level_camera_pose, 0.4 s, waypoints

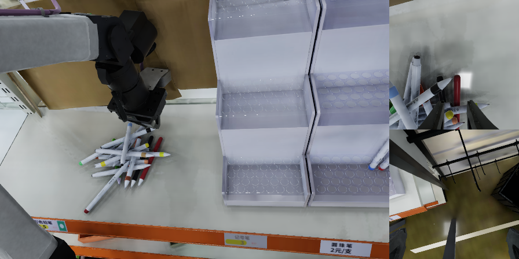R 415 248 66, 16 89 42, 92 2 -39, 90. L -181 483 369, 3 100 6, 94 -1 -33, 19. Camera 550, -14 81 57, 98 18 0
R604562266516589542592502461090 L455621342503600506594499467019

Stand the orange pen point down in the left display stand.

L455628338500600500594500467019
